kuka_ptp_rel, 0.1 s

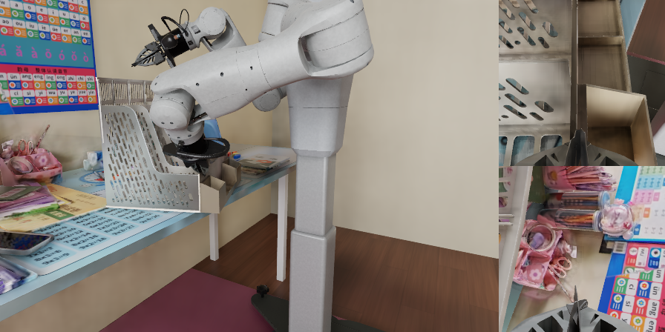R joints -38 -102 37 -98 -74 31 77, 457 260 378, 69 56 -46, 38 25 89, 0. L joints 163 -46 -140 -116 -20 -6 -70, 165 323 99, 25 -63 -73, -93 -37 0, 4. Camera -359 982 306, 49 -84 -22, -86 -51 0

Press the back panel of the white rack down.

R: PTP_REL {A1 -0.04, A2 0.16, A3 -0.21, A4 -0.10, A5 0.11, A6 0.01, A7 -0.42}
L: GRIP(0.0)
